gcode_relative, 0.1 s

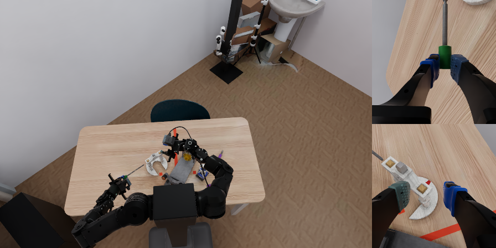R 353 56 210, 27 77 -58, 94 -33 0, 41. L 219 284 143, 79 -24 -57, -61 -38 -69, 15. Camera -162 -38 1334, 50 -3 -86, -8 -100 -1

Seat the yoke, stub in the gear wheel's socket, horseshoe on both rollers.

T2 G91 G1 X1.1 Y-1.5 Z0.3 A0.0 B0.0 C0.0 S0.0
